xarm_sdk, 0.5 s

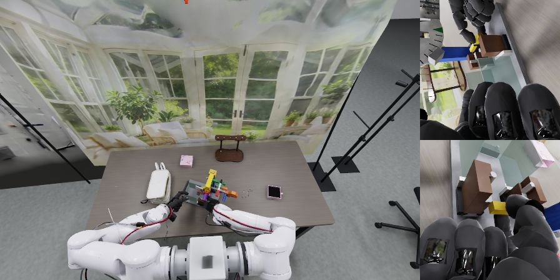R 418 -6 65, 87 49 -4, 3 3 100, 7, tips -9 -142 202, -1 -148 191, -10 -118 108, 4 -116 106, 15 -113 97. L 368 115 148, 14 -99 0, 67 10 -73, 73, tips -47 115 200, -28 198 196, -8 128 111, 4 125 96, 20 119 86. Camera -103 -8 1268, 65 -3 -76, -5 -100 -1
right.set_servo_cartesian([417.5, -6.4, 64.8, 92.2, 0.4, 119.1])
right.set_gripper_position(61)
right.move_thumb(-8.9, -142.0, 201.6)
right.move_index(-0.7, -148.3, 191.2)
right.move_middle(-9.8, -117.6, 108.0)
right.move_ring(4.2, -115.6, 106.4)
right.move_little(15.3, -112.7, 96.7)
left.set_servo_cartesian([367.9, 114.5, 148.2, -90.3, 43.0, -171.9])
left.set_gripper_position(669)
left.move_thumb(-46.8, 115.2, 199.8)
left.move_index(-27.8, 198.0, 196.2)
left.move_middle(-7.8, 128.4, 111.3)
left.move_ring(4.3, 124.9, 96.3)
left.move_little(20.3, 118.7, 86.2)

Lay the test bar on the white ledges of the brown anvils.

right.set_servo_cartesian([417.8, -6.1, 65.2, 92.2, 0.4, 119.1])
right.set_gripper_position(0)
right.move_thumb(-9.1, -142.1, 201.6)
right.move_index(-0.8, -148.5, 191.4)
right.move_middle(-9.7, -117.6, 108.1)
right.move_ring(4.2, -115.5, 106.5)
right.move_little(15.1, -112.8, 96.4)
left.set_servo_cartesian([369.2, 98.0, 141.4, -92.7, 45.7, -172.4])
left.set_gripper_position(686)
left.move_thumb(-46.8, 115.2, 199.9)
left.move_middle(-8.0, 128.5, 111.1)
